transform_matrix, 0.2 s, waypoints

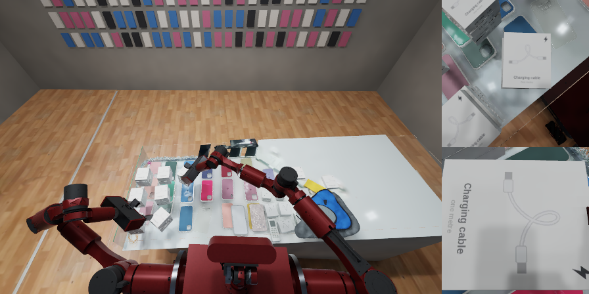R 531 265 83, 31 57 -76, 88 -47 1, 76. L 251 399 207, 42 -29 -86, -57 -82 0, 91. Camera -65 34 1017, 65 3 -76, 3 -100 -2
right matrix: 0.354 0.882 0.310 0.531 0.674 -0.470 0.570 0.265 0.649 0.007 -0.761 0.083; gripper: 0.076
left matrix: 0.707 -0.570 0.418 0.251 -0.492 -0.822 -0.289 0.399 0.508 -0.001 -0.861 0.207; gripper: 0.091

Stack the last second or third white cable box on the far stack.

right matrix: 0.353 0.883 0.309 0.531 0.674 -0.470 0.570 0.264 0.648 0.007 -0.761 0.077; gripper: 0.061
